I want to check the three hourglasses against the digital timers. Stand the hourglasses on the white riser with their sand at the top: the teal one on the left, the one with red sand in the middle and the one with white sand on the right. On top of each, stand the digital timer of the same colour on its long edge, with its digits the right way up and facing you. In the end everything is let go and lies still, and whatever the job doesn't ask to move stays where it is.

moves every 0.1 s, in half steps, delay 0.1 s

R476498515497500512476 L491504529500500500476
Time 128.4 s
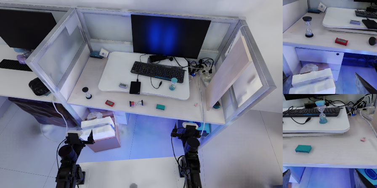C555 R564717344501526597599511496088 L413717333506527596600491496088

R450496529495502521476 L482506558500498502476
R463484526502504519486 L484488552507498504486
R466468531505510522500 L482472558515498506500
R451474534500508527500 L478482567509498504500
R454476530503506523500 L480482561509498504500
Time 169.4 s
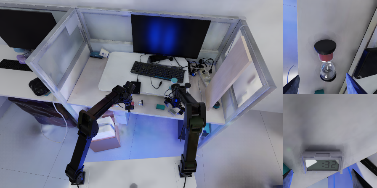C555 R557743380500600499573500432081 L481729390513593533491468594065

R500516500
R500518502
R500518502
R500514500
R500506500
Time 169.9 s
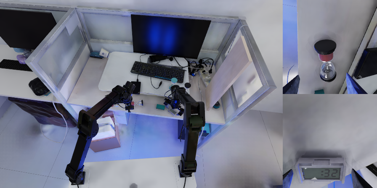C555 R557747380500600499573499432081 L481729390513593533491468594065

hold
hold
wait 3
R500502500500500500466
R500502500500502500466
R500502500500500500479
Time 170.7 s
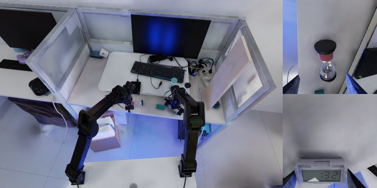C555 R557748380500600499573500432065 L481729390513593533491468594065

R500502500500500500486
R500502500500500500486
R500502500500500500486
R500480500502500499490
R500460500505498497490
R507426504516494492490
R512402511529490488490
R521396517539486484490
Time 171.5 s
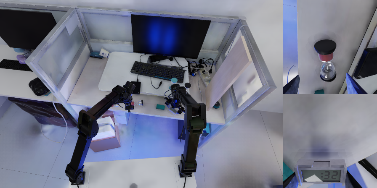C555 R557743380502600502574500432062 L481729390513593533491468594065

R528402523541484483490
R534410531541484483490
R537412535541484483490
R538420538541484483490
R538422538543484481490
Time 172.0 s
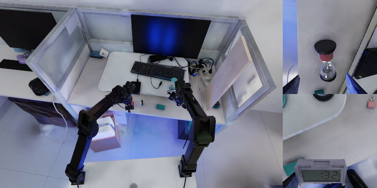C555 R564720385512593536582511444062 L481729390513593533491468594065

R539428542543484481490
R539430546543484481490
R536436549543484481490
R536438549545484482490
R531444552547482482490
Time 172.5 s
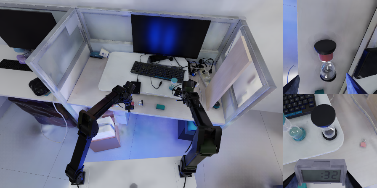C555 R573708393518576563589514457062 L481729390513593533491468594065

R527448553547482482490
R522454554547482482490
R520454554547482482490
R516462553549482483490
R513470550547482482490
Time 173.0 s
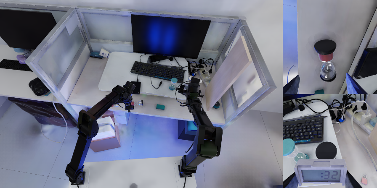C555 R579702403518553583595513471062 L481729390513593533491468594065

R504472534534488487490
R503470530534488485490
R502474527536486486490
R501482523531488489490
R501476521534490487490
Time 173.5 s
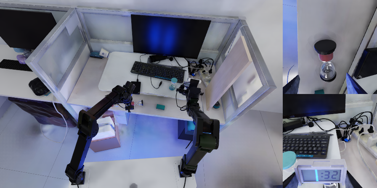C555 R581702411512528595598509485062 L481729390513593533491468594065

R502474519536488486490
R500478516534488487490
R498476516531488489490
R498476516529490488490
R497480512525492489490
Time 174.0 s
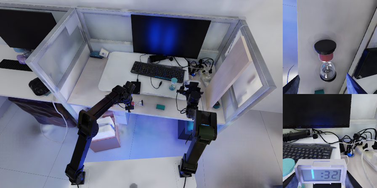C555 R581703414507509599600504492062 L481729390513593533491468594065

R499478506518494494490
R500476502511496496490
R498480501507498497490
R498482501507498497490
R498482501507498497490
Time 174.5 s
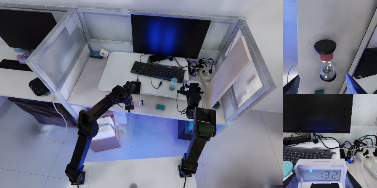C555 R582702416505501600600501495062 L481729390513593533491468594065

R498484501507498497490
R500490502
R500494500
hold
hold
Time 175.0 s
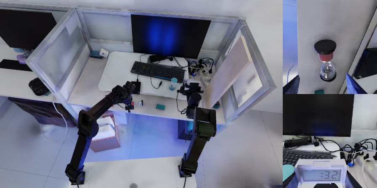C555 R582700416504498600600500496062 L481729390513593533491468594065

hold
R505508497498500500490
R507516496
R505522495
R505524495
R503514497
R500512498
R500514498
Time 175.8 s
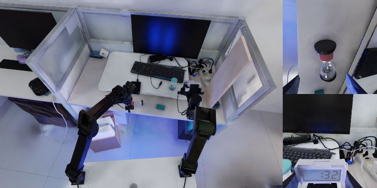C555 R583703415504498600600500496062 L481729390513593533491468594065

R499518498
R499516498
R498510500
R498506500
R500504500
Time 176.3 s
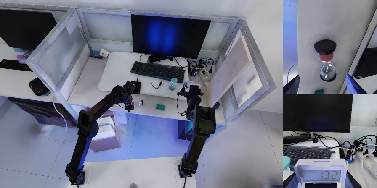C555 R583706415504498600600500496062 L481729390513593533491468594065

R498504500
R498504500
hold
R498504500498502501520
R500504498498502501520
R500504498498502500515
hold
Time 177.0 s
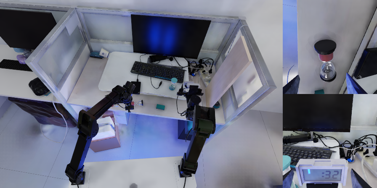C555 R583706415504499600600500496080 L481729390513593533491468594065

hold
hold
hold
hold
hold
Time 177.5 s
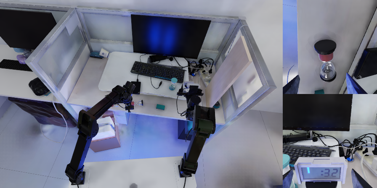C555 R583707415505499600600500495081 L481729390513593533491468594065

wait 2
R500498484 L506518508
R500498465 L512534517
R500494457 L514542520
R498490456 L512540519
R499490461 L510532519
R498492465 L510532519
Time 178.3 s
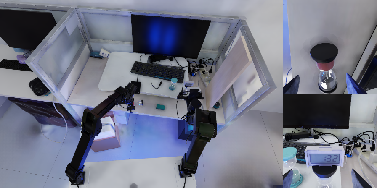C555 R582707406505500600600500495081 L483737393512594533491468594065

R499492469 L508528516
R498492473 L507526514
R498494483 L504516509
R499494487 L502512509
R500496490 L502512509
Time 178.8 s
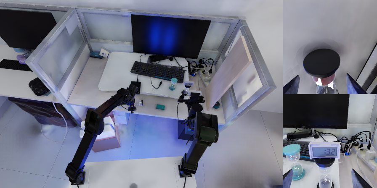C555 R582706400505500600600500495081 L484743395512594533491468594065

R500494490 L504514509
R498496491 L503512507
R498496489 L503506505
R499496485 L501502504
R499496487
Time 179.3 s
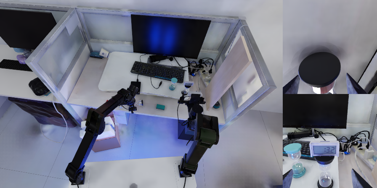C555 R582705397505500600600500495081 L485746396513594533490468594065

R499496494
hold
L501500502500500498460
L501500502500500498460
L500500500500500500469
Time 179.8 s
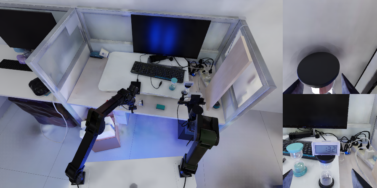C555 R581705396505499600600499495081 L485746397513593533490468594043

L500502500500500500486
L500500500500500500486
L500500500500500500486
L497484493501502502490
L496466489
L489448477513512507490
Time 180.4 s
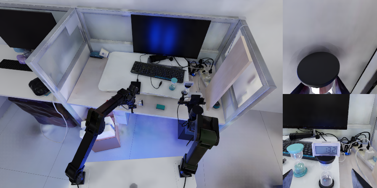C555 R581704396504499600600499496081 L485746397513593533490468594035

L484436474524520512490
L488426481532528514490
L493424488534530514490
L495424503535530516490
L501422515535530516490
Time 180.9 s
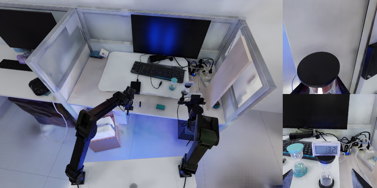C555 R581705396504499600600499496081 L481733390511589545511454588035

L512430529535530516490
L516436537533530518490
L523446544533530518490
L525448549533530516490
L527458550533530516490
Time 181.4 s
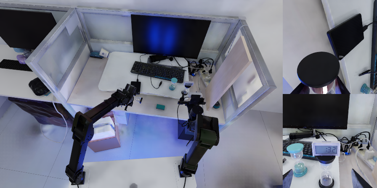C555 R581705396504499600600499496081 L484721396515578561537438569035

L525466549533530518490
L527468550535530518490
L527468550535530516490
L527470550535530516490
L530470546534530514490
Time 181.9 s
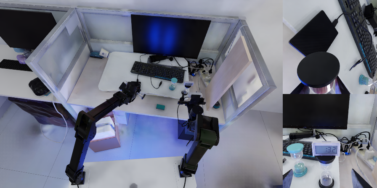C555 R581705396504499600600499496081 L490717406522565573560432543035

L531472544534530514490
L529472544536530514490
L527474541536532514490
L528474539536532514490
L526472537536532514490
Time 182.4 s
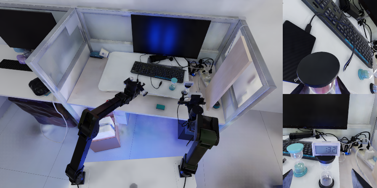C555 R581705396504499600600499496081 L496716414533551579575434511035

L527472533536532514490
L528474531536532514490
L526474531536530513490
L524476528536530513490
L523476526536532513490
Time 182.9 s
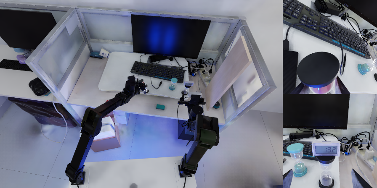C555 R581705396504499600600499496081 L501716421548539579581445478035

L524476522536532514490
L522476520536532514490
L521478517538532515490
L519480515538532513490
L512478509525520506490
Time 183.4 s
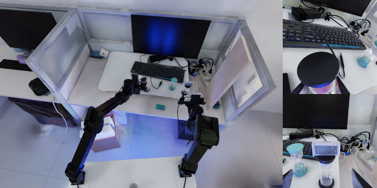C555 R581705396504499600600499496081 L505716426562528573577463448035

L513476507525522508490
L514474509531526509490
L515482506534532514490
L511488505534532514490
L511486505536532514490
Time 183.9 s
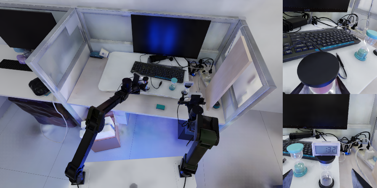C555 R581705396504499600600499496081 L508716428574522564567481428035

L512486503536532514490
L511486498522520509490
L507486497512510503490
L502482499506504499490
L502482499507502497490
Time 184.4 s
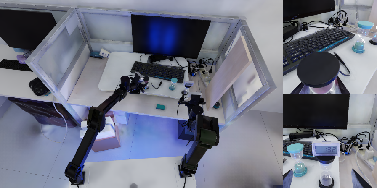C555 R581705396504499600600499496081 L509717429581519555556498417035

L502482499505502497490
L502482500505502497490
L502480500
L502484500
L500492500
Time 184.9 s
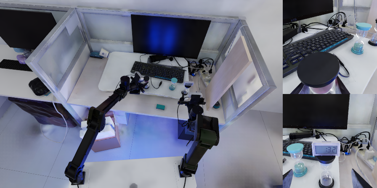C555 R581705396504499600600499496081 L509715429582518554555499417035

L500494500
L500494500
hold
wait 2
L500504498
L500510498
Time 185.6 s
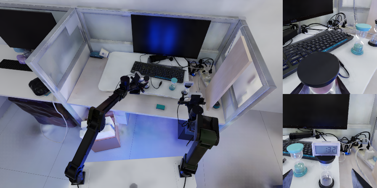C555 R581705396504499600600499496081 L509715429582517554555499417035

L500514500
L500514500502500500490
L500518500
L500524500
L500522500
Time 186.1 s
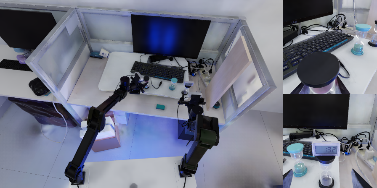C555 R581705396504499600600499496081 L509715429582516555555500417035

L500522500
L500524500
L500524500
L500518500498500501530
L500508500500500502530
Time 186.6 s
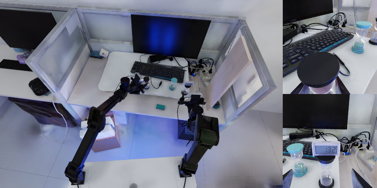C555 R581705396504499600600499496081 L509717429582516554555500417038

L500502500500500500522
L500504500
L500504500
L498504500
L500504500
hold
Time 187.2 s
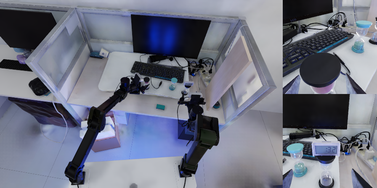C555 R581705396504499600600499496081 L509718429582516554555500417063

hold
hold
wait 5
L481496485
L461492474
L444474466498494500519
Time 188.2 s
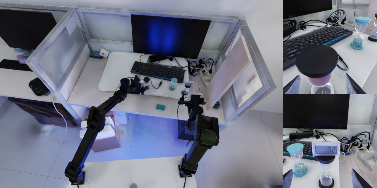C555 R581705396504499600600499496081 L508720427582518554555499416063

L434458468496488499519
L450464476496488499510
L448480478490486500500
L436494475481480502500
L442492476481480502500
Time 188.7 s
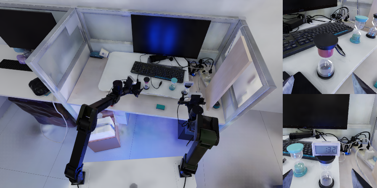C555 R581705396504499600600499496081 L494717419578524558561492421082

L435494481479478501500
L430504473475478502500
L441504478479480503500
L441502480479478503500
L434508474474476504500
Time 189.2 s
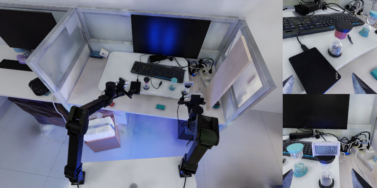C555 R581705396504499600600499496081 L480717413567536565573481435082

L449508480479482503500
L442508482479478503500
L436514475472476504500
L428516473468472505500
L426518474466470504500
